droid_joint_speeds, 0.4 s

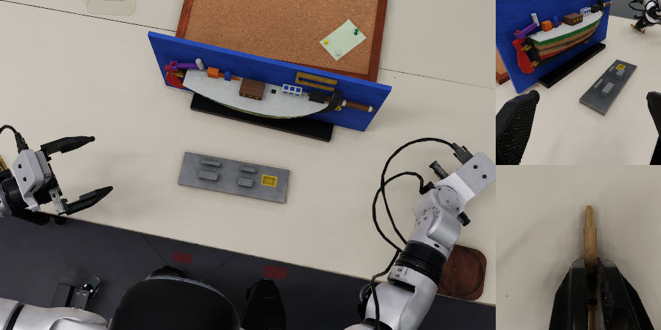R joints -45 -41 1 48 55 36 -27, 375 -387 13, 55 -46 -70, -64 -77 0, 10. L joints -9 103 -56 -2 -92 -49 -52, 246 216 160, 58 -79 -21, -80 -60 0, 81. Camera 82 -54 940, 26 5 -96, 20 -98 0

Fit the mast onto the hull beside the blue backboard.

[0.00, 0.00, 0.00, -0.01, -0.01, -0.01, 0.01, 1.00, 0.00, 0.00, 0.00, 0.00, 0.00, 0.00, 0.00, 0.00]
